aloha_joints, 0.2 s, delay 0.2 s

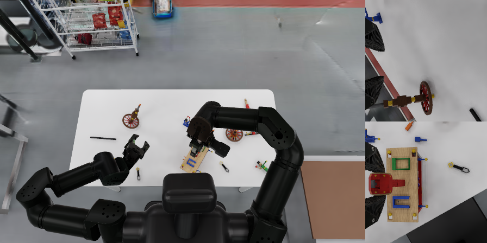R joints -124 -20 120 -106 37 -62 26, 337 -53 220, 0 2 -100, -87 50 1, 35. L joints -55 80 -77 -141 -101 -40 -44, 409 228 152, 70 -12 -71, 50 79 36, 41. Camera 29 1 1346, 37 1 -93, 1 -100 -1
[-0.962, 1.403, -1.340, -2.467, -1.771, -0.696, -0.763, 0.44, -2.169, -0.351, 2.092, -1.848, 0.653, -1.079, 0.459, 0.37]

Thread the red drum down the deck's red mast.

[-0.962, 1.403, -1.340, -2.467, -1.771, -0.696, -0.763, 0.44, -2.102, -0.361, 2.077, -1.848, 0.674, -1.070, 0.504, 0.00]
